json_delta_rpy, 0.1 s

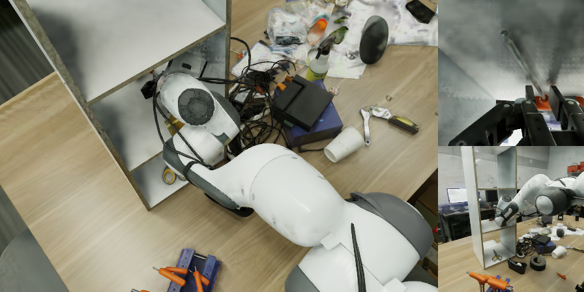R 929 -15 331, 74 -17 -65, 16 98 -8, 24. Camera 361 236 1115, 35 -28 -89, -63 -78 -1

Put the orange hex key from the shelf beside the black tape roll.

{"arm": {"rotation": {"roll": 0.1, "pitch": -0.1, "yaw": 0.0}, "grip": 0.10}}
